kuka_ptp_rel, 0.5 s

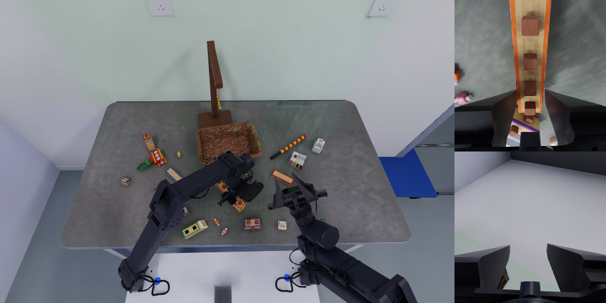R joints 26 51 7 90 -12 140, 202 -180 374, 53 44 72, 4 -87 50, 46. L joints -49 132 116 -72 13 90, 274 -65 51, -18 -16 -97, 67 -75 0, 31. Camera -92 -8 955, 56 -2 -83, -3 -100 1

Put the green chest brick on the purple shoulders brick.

R: GRIP(45.9)
L: PTP_REL {A1 0.05, A2 -0.06, A3 0.23, A4 -0.34, A5 -0.06, A6 -0.04}
L: GRIP(46.3)
